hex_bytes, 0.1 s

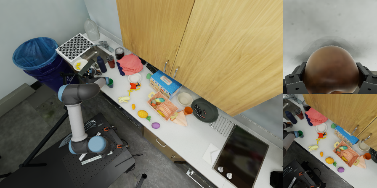R -505 1242 918, 1 83 56, -94 -19 30, 59. Camera 1272, 0 89 46, 100 0 0

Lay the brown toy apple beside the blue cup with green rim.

81E7ED7B8800800800C66
